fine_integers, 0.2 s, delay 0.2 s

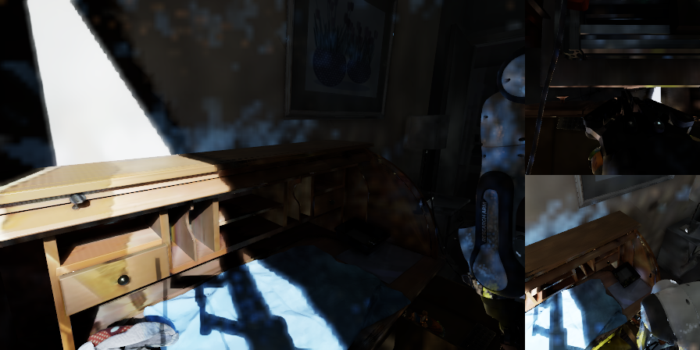R 151 -138 139, -40 0 -92, -1 100 0, 7. Camera 170 671 722, 75 -63 -22, -65 -76 -1
15061,-13801,13920,74,-27342,-2,727

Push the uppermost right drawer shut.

16843,-13664,14069,14,-27737,69,750
